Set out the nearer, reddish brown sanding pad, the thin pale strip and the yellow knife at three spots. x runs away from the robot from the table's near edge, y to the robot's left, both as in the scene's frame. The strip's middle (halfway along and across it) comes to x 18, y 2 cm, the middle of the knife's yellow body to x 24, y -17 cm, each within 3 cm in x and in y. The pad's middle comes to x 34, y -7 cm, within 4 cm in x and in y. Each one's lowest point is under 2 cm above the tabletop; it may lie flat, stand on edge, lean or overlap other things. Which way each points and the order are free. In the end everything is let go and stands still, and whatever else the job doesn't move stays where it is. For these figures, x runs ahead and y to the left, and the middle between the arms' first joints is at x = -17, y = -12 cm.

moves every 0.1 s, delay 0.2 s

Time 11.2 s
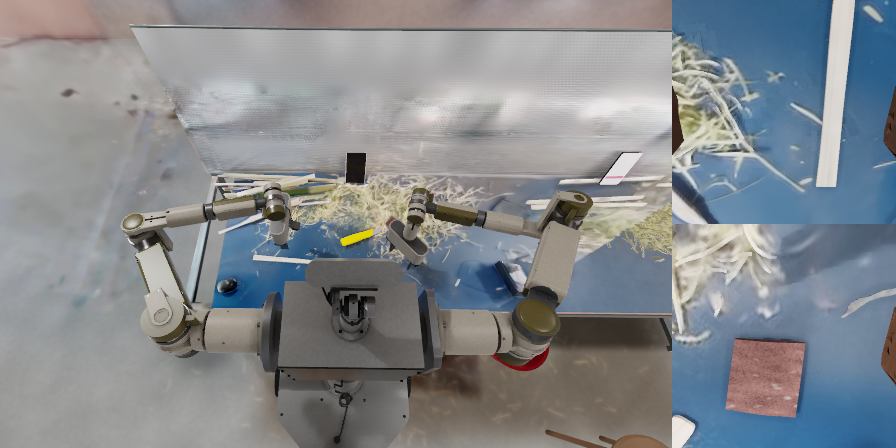C562 R561796373502600501563499422085 L458783388500600501492501400083

R487505492499504501500
R493503495
R497502498
hold
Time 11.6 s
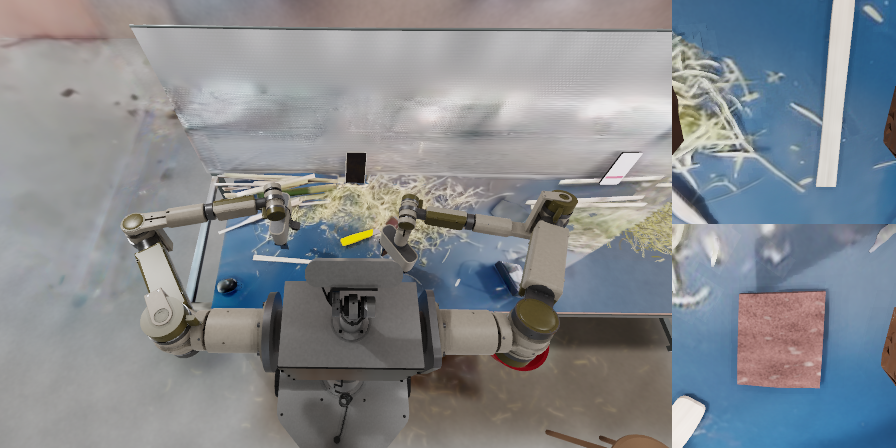C562 R554799370500600500556500417085 L458783388500600501492501400083

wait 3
R496510497500502500500
R488529491
R486533488500502500500
R492516491
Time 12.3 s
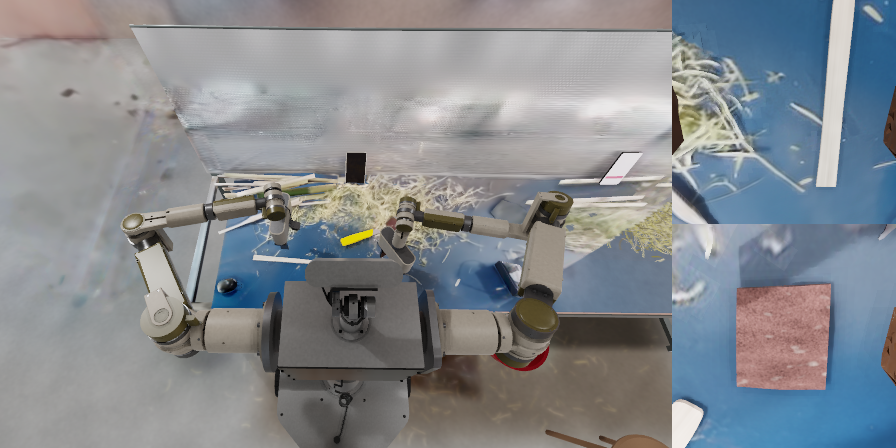C562 R551805368500600500554500416085 L458783388500600501492501400083

R498503497
hold
hold
hold
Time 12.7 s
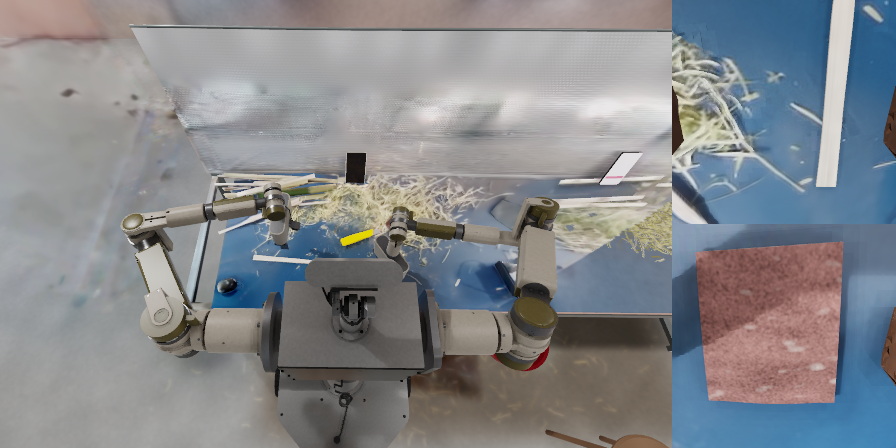C562 R549810366500600500553500415085 L458783388500600501492501400083

R500501500
R500502500
R500502500
hold
R500502500
R500502500
R500502500
hold
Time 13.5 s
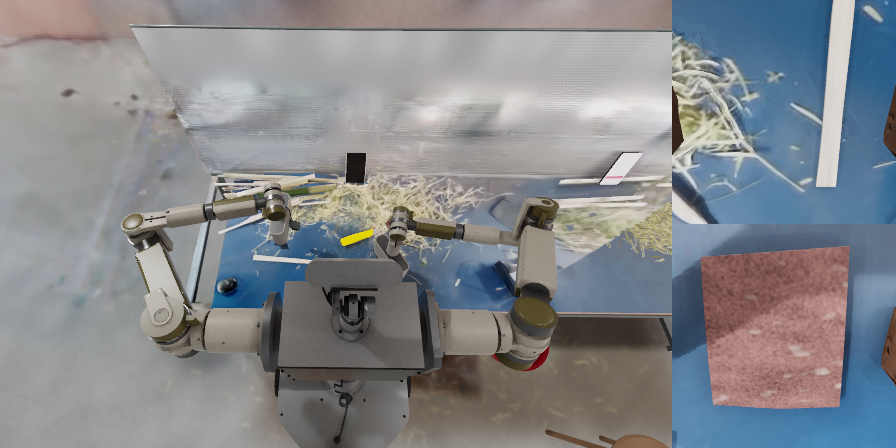C562 R549811366500600500553500415085 L458783388500600501492501400083

R500502500
R500500500
R500500500
R501500500
R501499500
hold
R500500500500500500460
R499500500500500500460
R500500500500500500482
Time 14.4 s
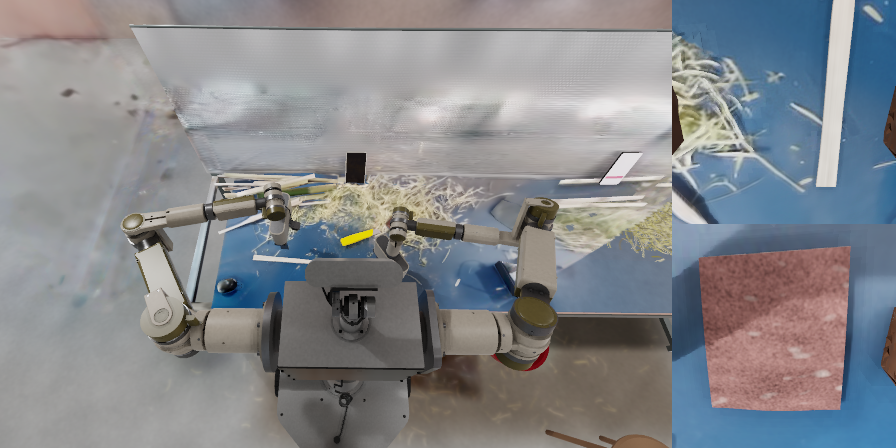C562 R549811366500600500553500415063 L458783388500600501492501400083

R500500500500500500492
R500500500500500500493
R500500500500500500493
R494489505
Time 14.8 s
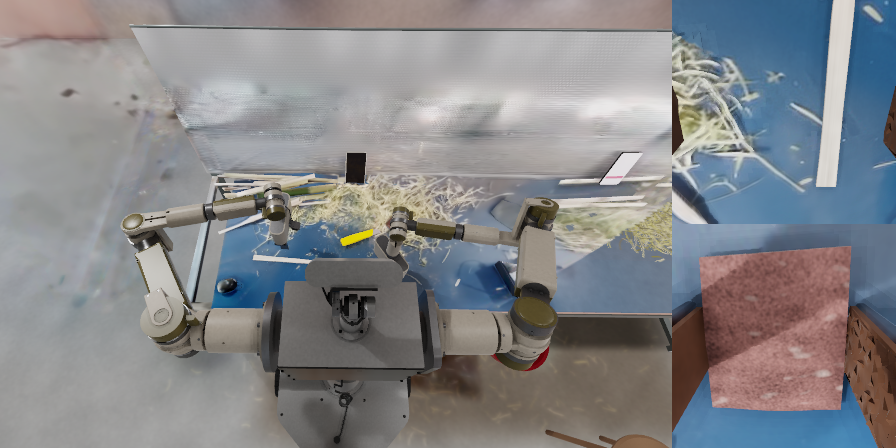C562 R549811366500600500553500415052 L458783388500600501492501400083

R488478510
R477473521501497500490
R468472529501494500490
R465471531500493500504
R465471530500493500500
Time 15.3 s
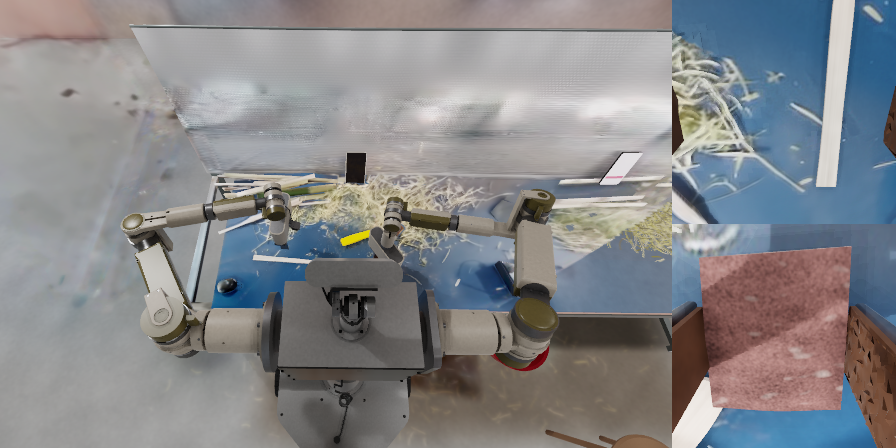C562 R542803372501600500555499417052 L458783388500600501492501400083

R465471531501494500490
R465471531501494501504
R465471530500494501500
R466472529500494500500
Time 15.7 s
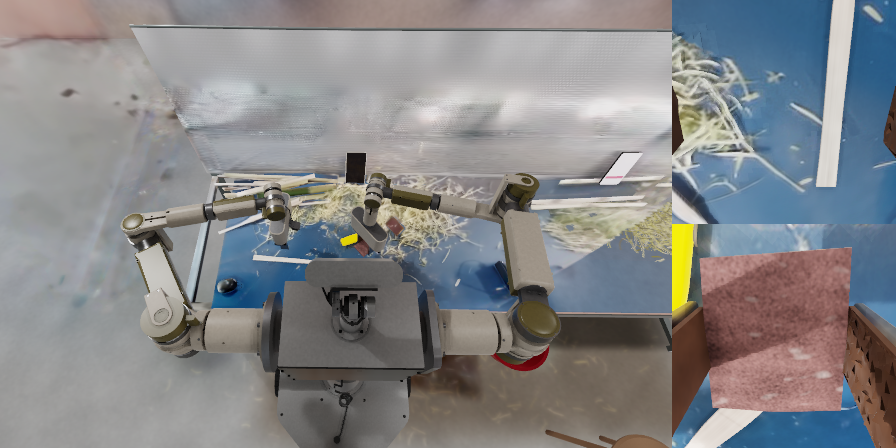C562 R528791385500600500564499423051 L458783388500600501492501400083

R473477523501493500500
R479483517501493500500
R489491509500497500500
R497498502
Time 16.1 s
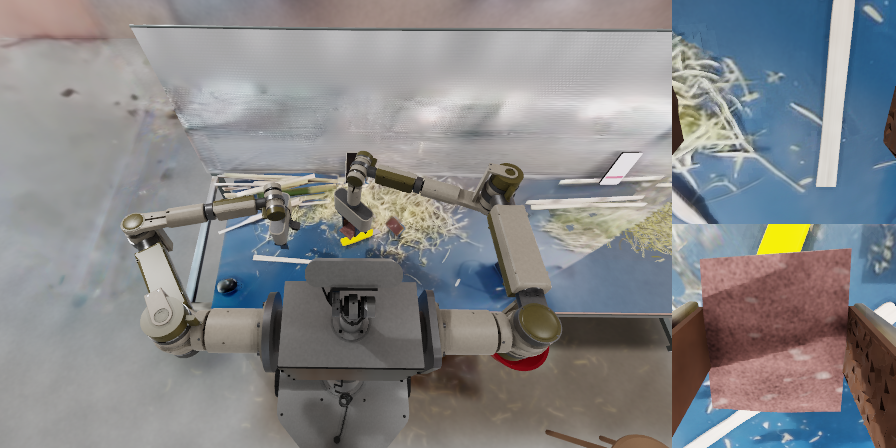C562 R515780396500600500571500430051 L458783388500600501492501400083

hold
hold
R497503503
R490512509500497500500
R482523516500494501500
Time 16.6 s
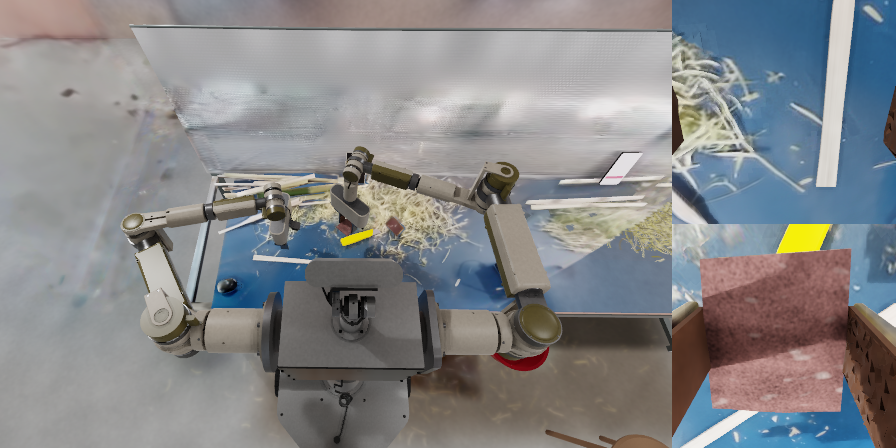C562 R513779398500600500572500431051 L458783388500600501492501400083

R476534519500493501500
R476541519499492501500
R478545516499491500500
R481545512500491499500
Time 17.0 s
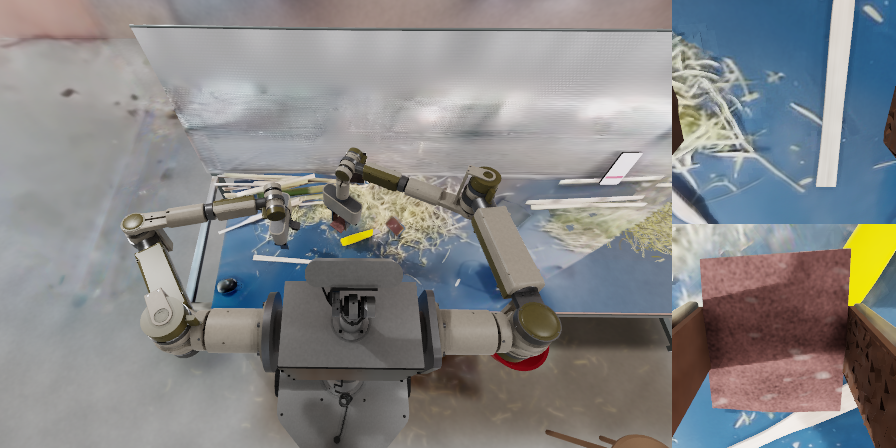C562 R504792408498600500580501440051 L458783388500600501492501400083

R486540507500491499500
R491532503499493499500
R495520500499497499500
R498507499
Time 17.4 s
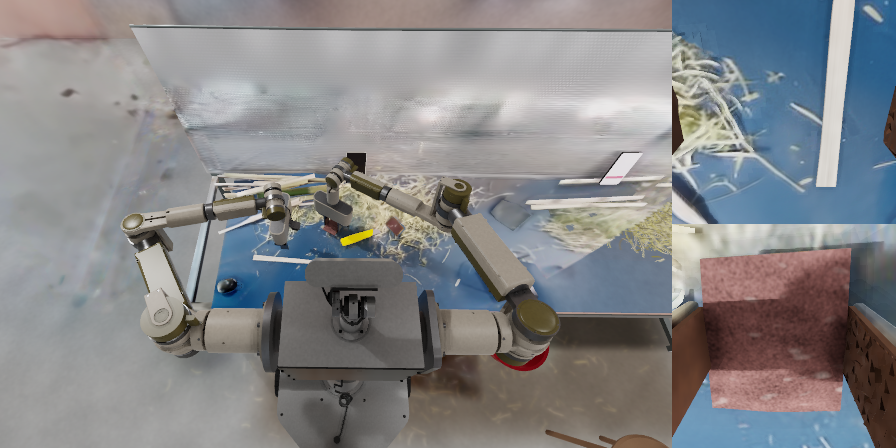C562 R499807412500600500587500450051 L458783388500600501492501400083

hold
hold
hold
hold
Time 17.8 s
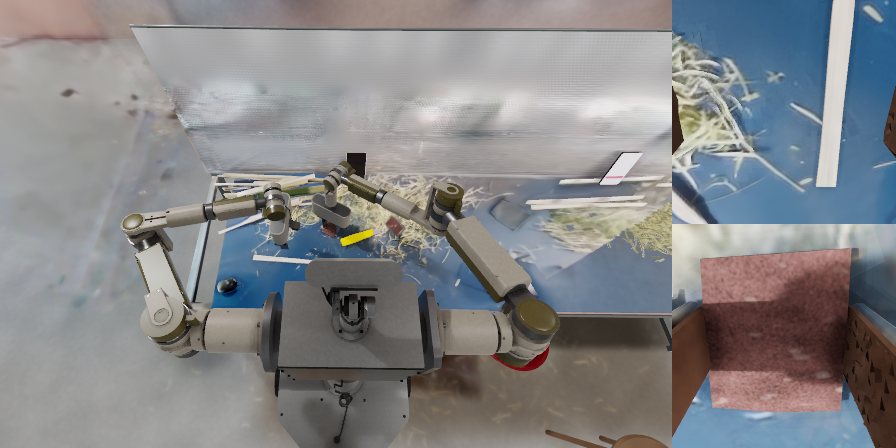C562 R498810412500600500587500451051 L458783388500600501492501400083

R500500500500500500516
R500500500500500500516
R500500500500500500505
hold
hold
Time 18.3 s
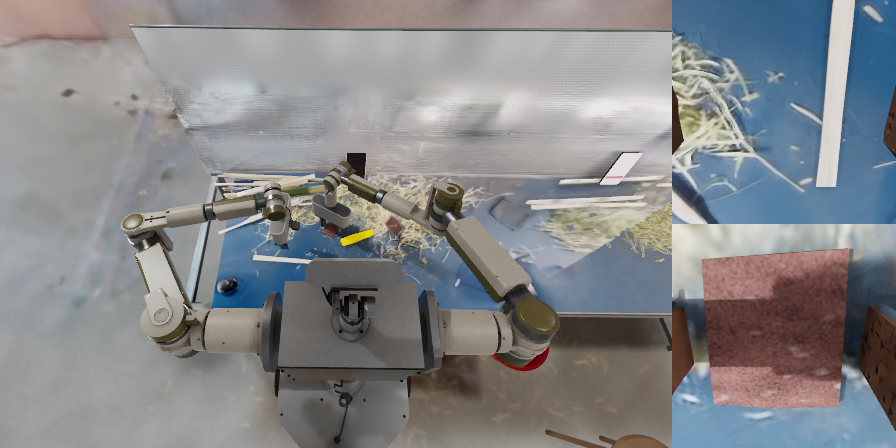C562 R498810412500600500587500451066 L458783388500600501492501400083

hold
R500493500
R500486500
R509486496500508500500
R518486493501515500500
R526484492501517500500
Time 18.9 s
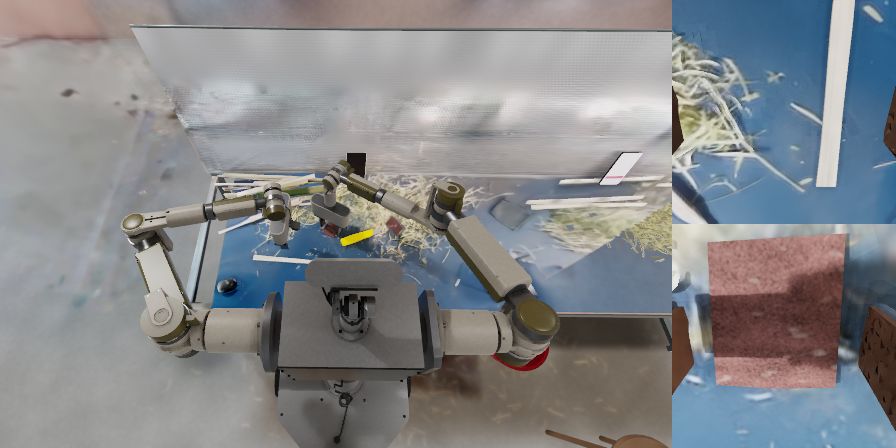C562 R498807410500600499585499447066 L458783388500600501492501400083

R530481491500517500500
R532480491500517500500
R532480490500517500500
R530481491500517500500
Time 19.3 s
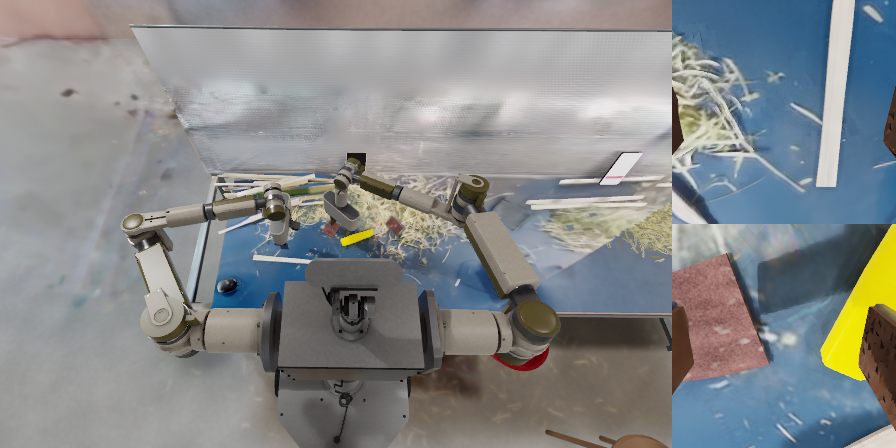C562 R508800406500600500570500429066 L458783388500600501492501400083

R527482492501517500500
R521486494501517500500
R516490496500518500500
R509495498500510500500
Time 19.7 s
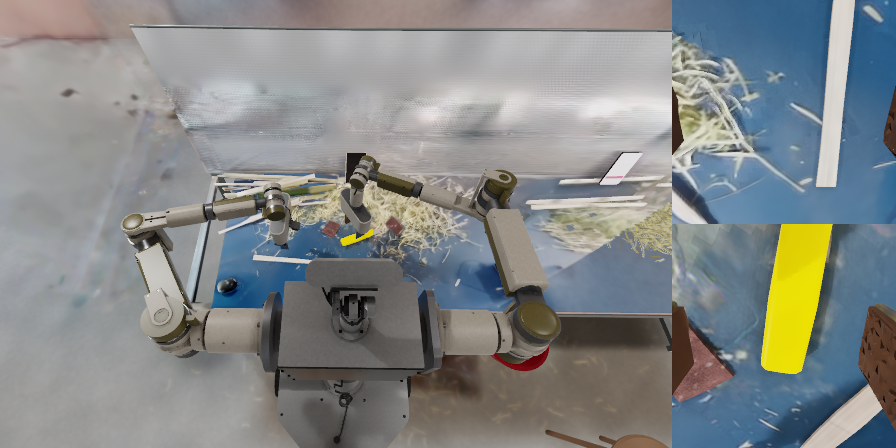C562 R520792402500600500549500413066 L458783388500600501492501400083

R503499500
hold
hold
hold
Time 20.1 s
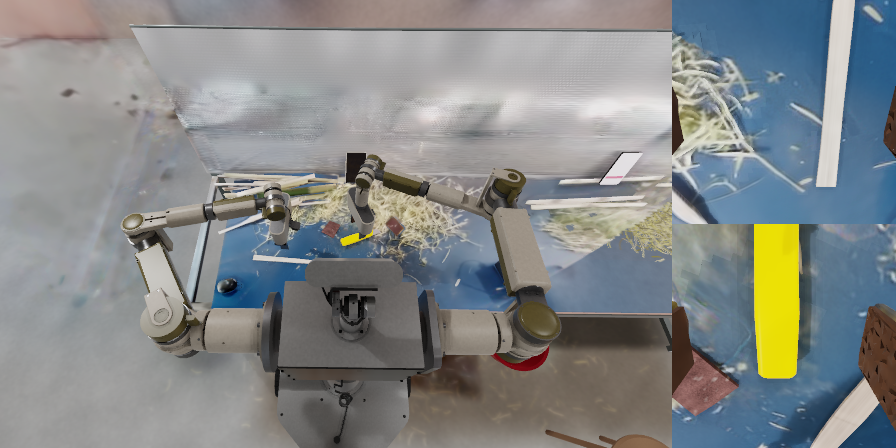C562 R523791401500600500537500407066 L458783388500600501492501400083

R499521502
R500559504
R501567499499499500500
R501535495
R501508497
hold
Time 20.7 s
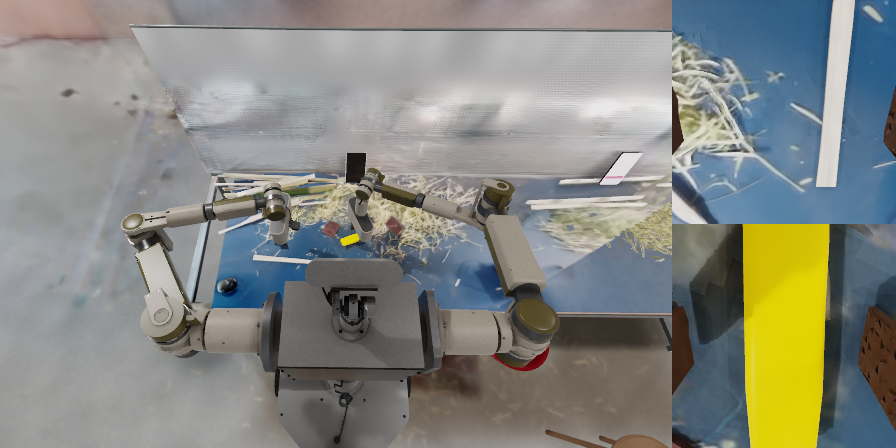C562 R524810402500600500538500408066 L458783388500600501492501400083

hold
hold
R500499500500500500460
R500500500500500500460
R500500500500500500472
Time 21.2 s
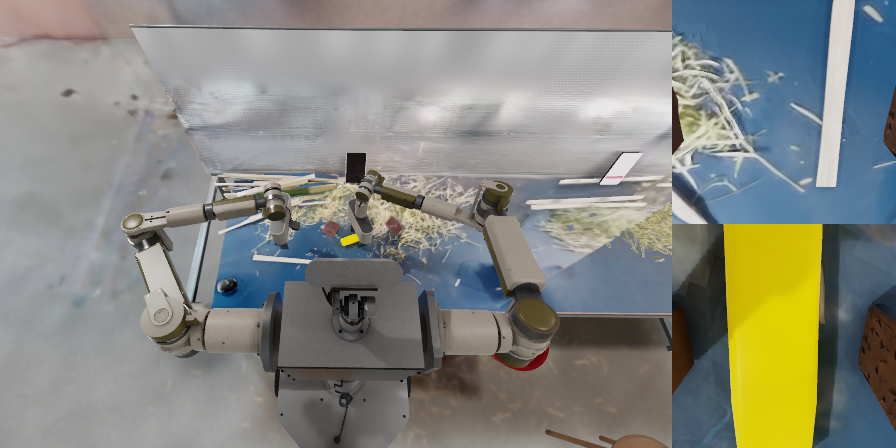C562 R524811401500600499538499408055 L458783388500600501492501400083

R500500500500500500485
R500500500500500500487
R500500500500500500487
R500500500500500500487
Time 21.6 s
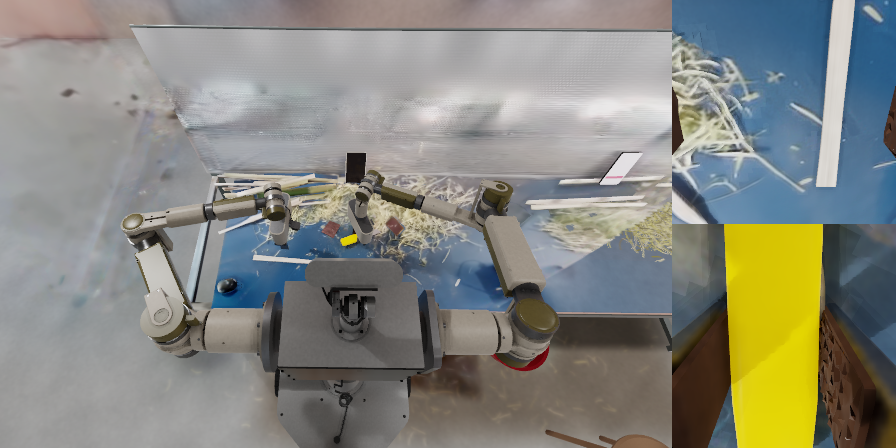C562 R524811401500600499538499408031 L458783388500600501492501400083

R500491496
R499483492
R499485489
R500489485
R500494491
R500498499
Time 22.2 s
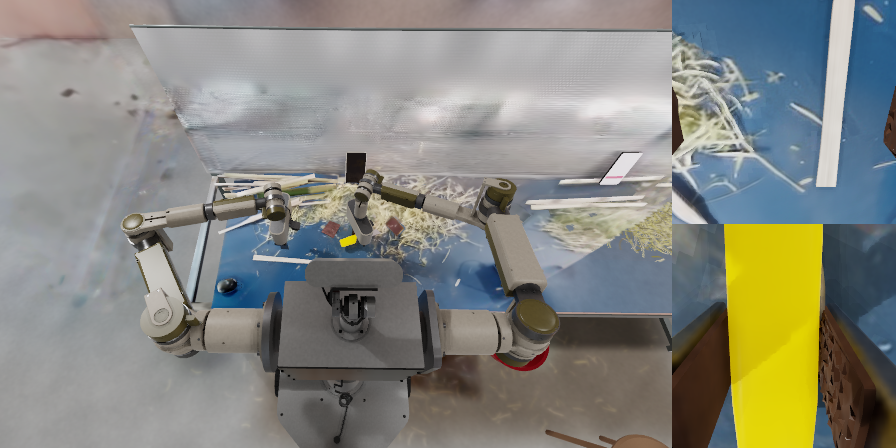C562 R523805397500600500539500408031 L458783388500600501492501400083

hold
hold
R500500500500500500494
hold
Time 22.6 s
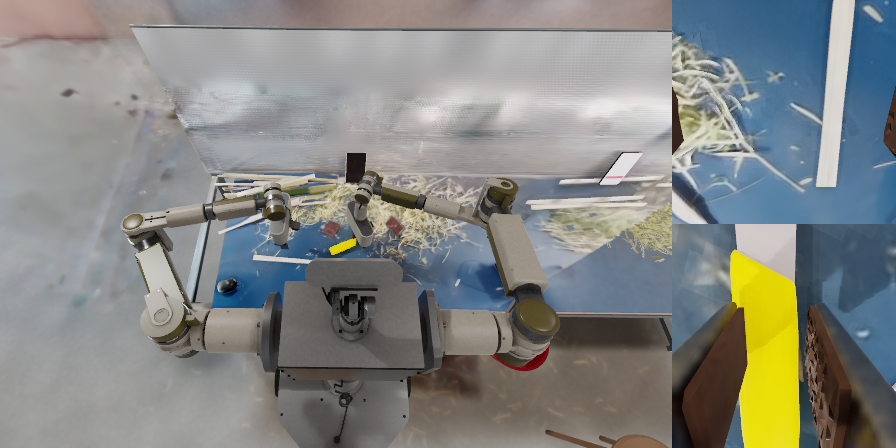C562 R523804395500600500539500408021 L458783388500600501492501400083

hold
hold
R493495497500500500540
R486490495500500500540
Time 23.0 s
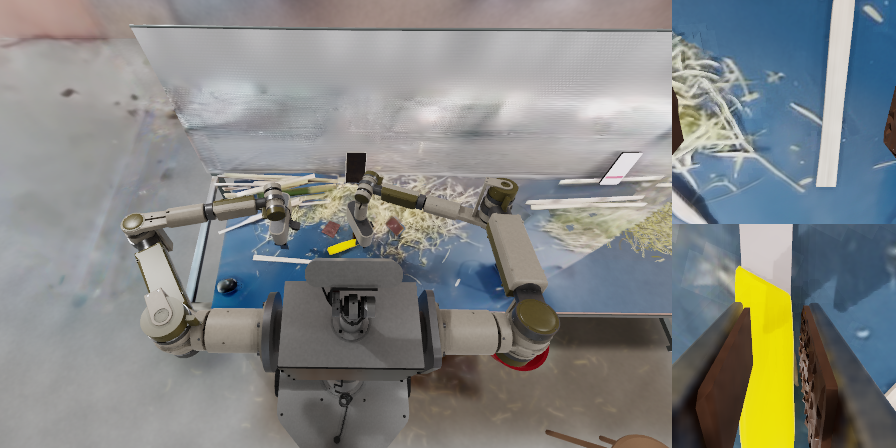C562 R523804395500600500539500408018 L458783388500600501492501400083

R480486493500500500523
R476483492500500500505
R479485494
R483489495
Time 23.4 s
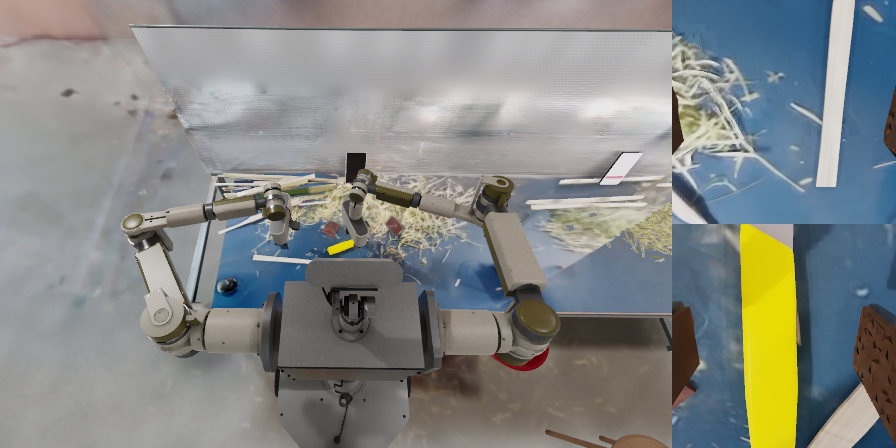C562 R517800394500600499538499408062 L458783388500600501492501400083

R491494497
R498498499
hold
hold
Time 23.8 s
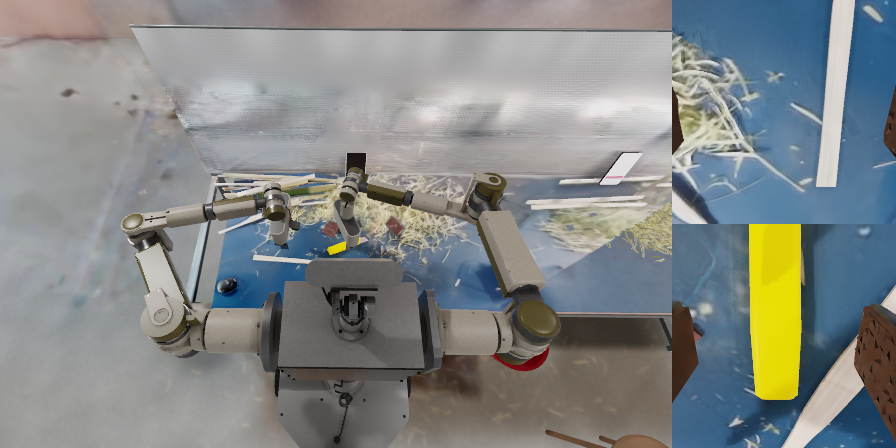C562 R511796391500600500539500408062 L458783388500600501492501400083

R499515501
R499544502500499500500
R499550499
R499525496
R500506497
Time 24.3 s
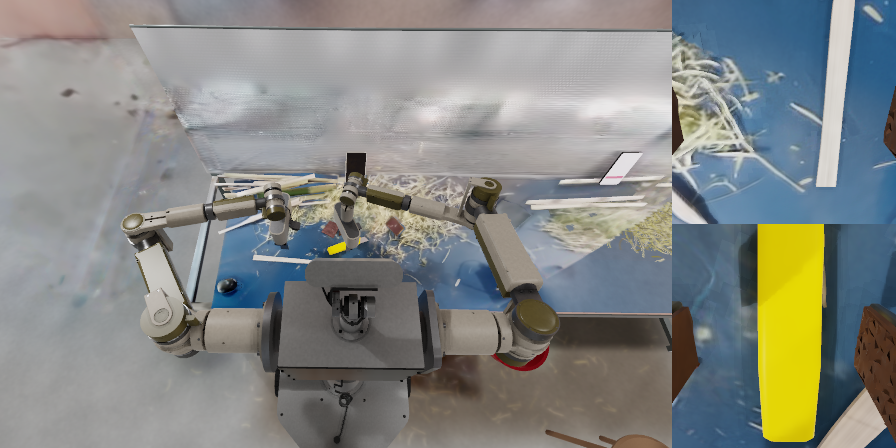C562 R511809393500600500539500408062 L458783388500600501492501400083

hold
hold
hold
R500500500500499500460
R500500500500499500460
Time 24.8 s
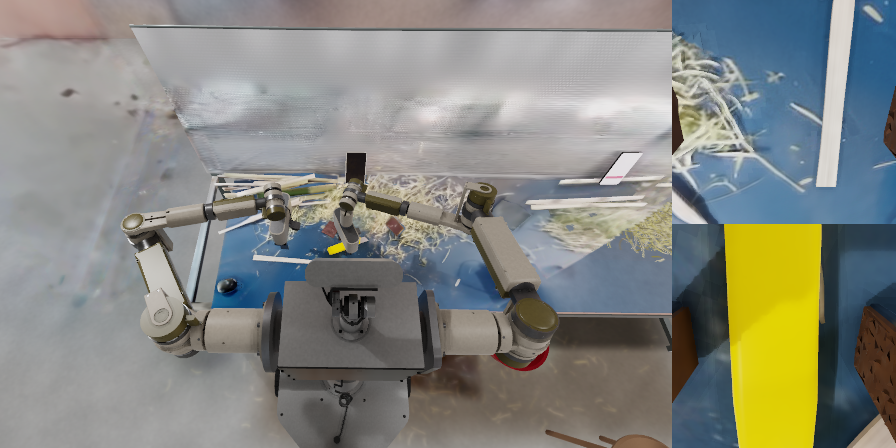C562 R511810392500600499539499408062 L458783388500600501492501400083

R500500500500500500476
R500500500500500500486
R500500500500500500487
R500500500500500500487
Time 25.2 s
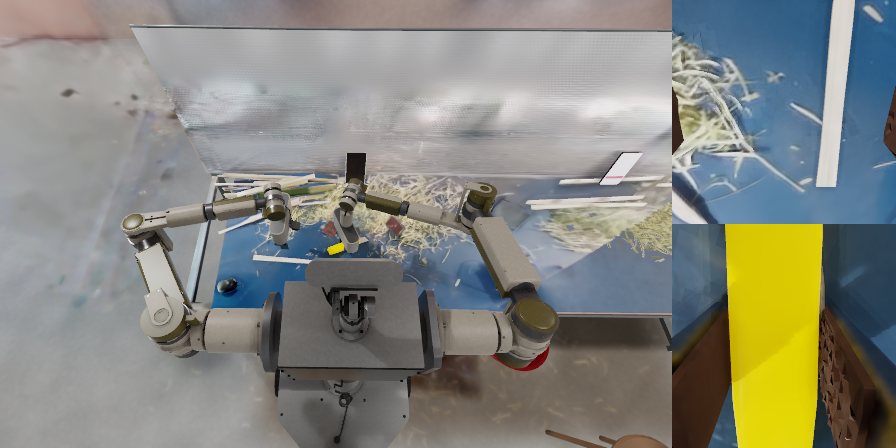C562 R511810392500600499539499408031 L458783388500600501492501400083

R504491499
R508483498
R512484498
R516488498
R509494499
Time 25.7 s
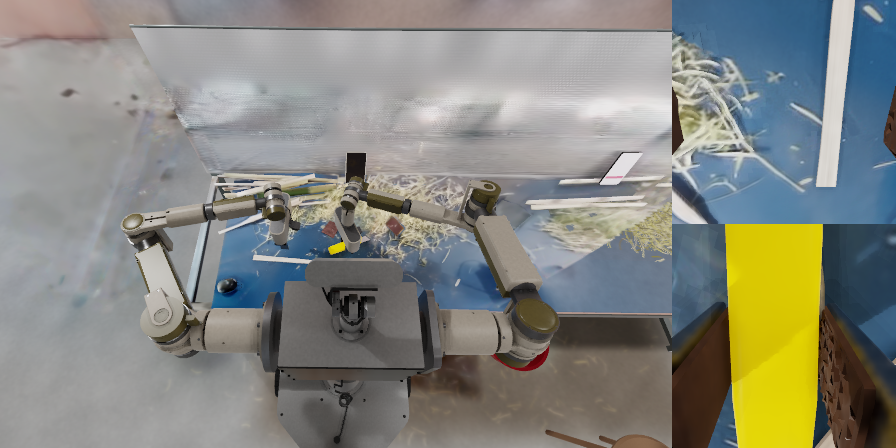C562 R514806391500600499540499408031 L458783388500600501492501400083

R502499501
hold
hold
R507506498
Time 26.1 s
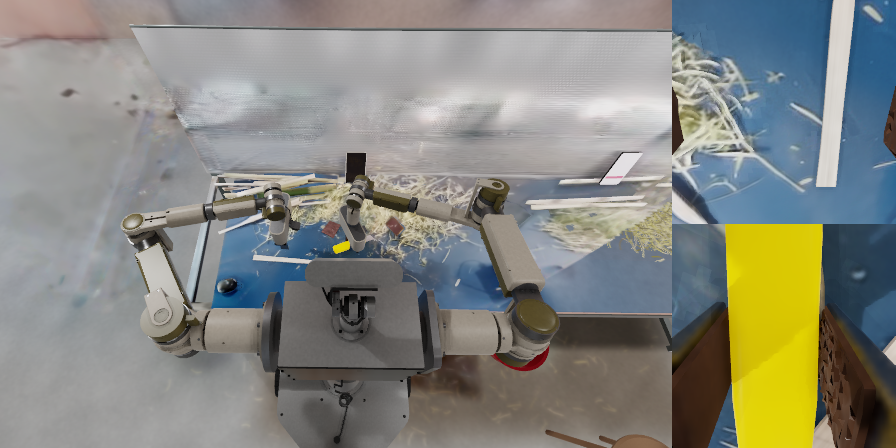C562 R516804391500600500540500408031 L458783388500600501492501400083

R520518495
R523520495
R512511497
R503503499
hold
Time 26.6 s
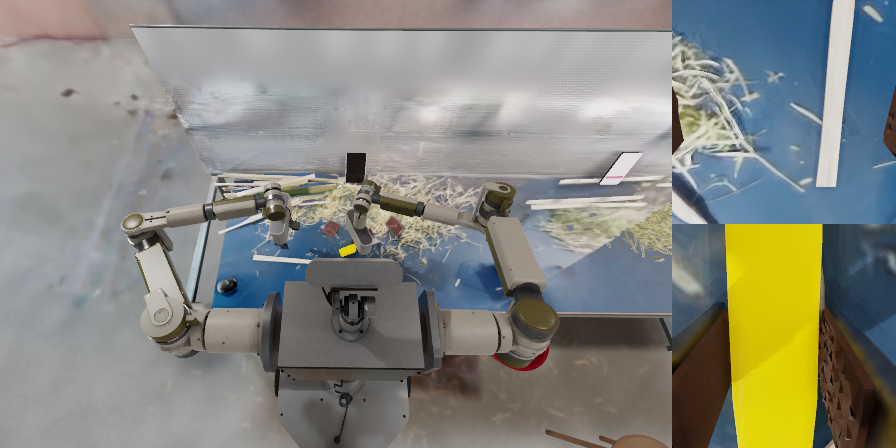C562 R523809390500600500539500408031 L458783388500600501492501400083

hold
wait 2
R500500500500501500516
R500500500500501500516
R500500500500500500505
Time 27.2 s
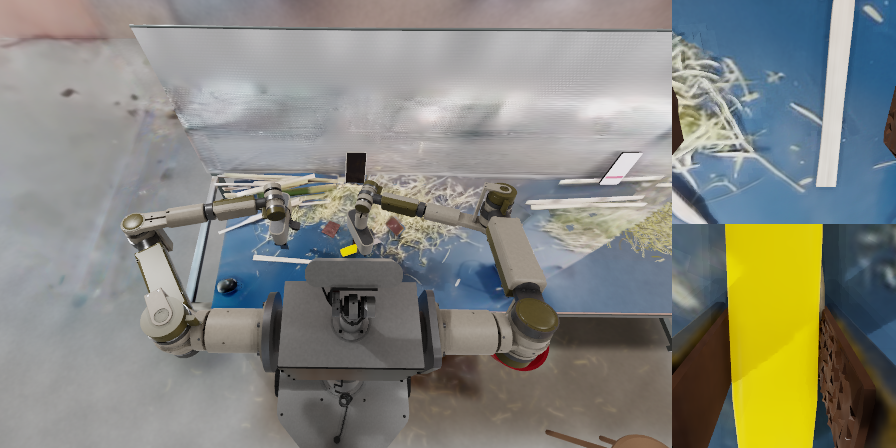C562 R524810390500600500539500408041 L458783388500600501492501400083

hold
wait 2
R502489500
R503477500
R512468502501500500539
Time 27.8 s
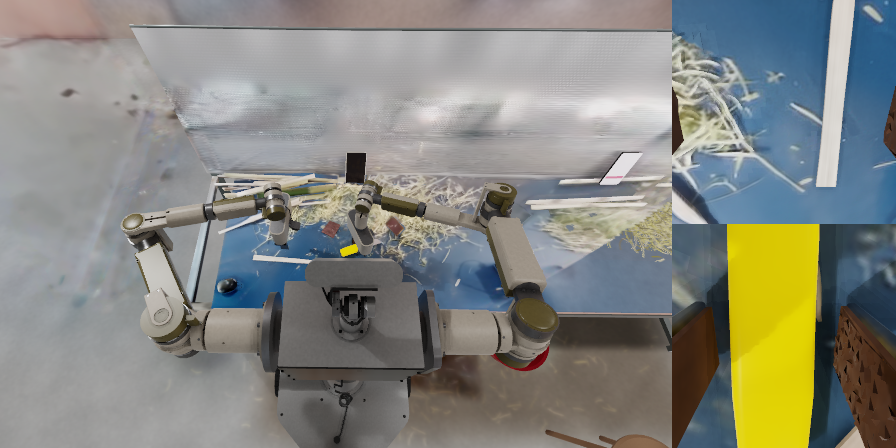C562 R523809389500600500539500408046 L458783388500600501492501400083

R520463502501500500539
R526463503500500500517
R528466503
R523474502
